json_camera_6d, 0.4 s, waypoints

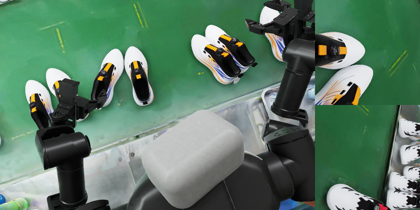R 349 -341 956, -55 -50 66, 75 -65 13, 92. L -244 -74 983, 21 -57 80, 96 29 -4, 92. Camera 1113, 0 -15 -99
{"right": {"position": [0.349, -0.341, 0.956], "rotation": [-0.367, -0.566, -0.738, 0.747, -0.652, 0.128], "gripper": 0.092}, "left": {"position": [-0.244, -0.074, 0.983], "rotation": [0.204, -0.773, -0.601, 0.957, 0.286, -0.044], "gripper": 0.092}}

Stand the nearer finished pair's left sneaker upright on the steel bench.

{"right": {"position": [0.349, -0.341, 0.956], "rotation": [-0.367, -0.566, -0.738, 0.747, -0.652, 0.128], "gripper": 0.092}, "left": {"position": [-0.231, -0.081, 1.074], "rotation": [0.216, -0.772, -0.597, 0.952, 0.303, -0.048], "gripper": 0.092}}
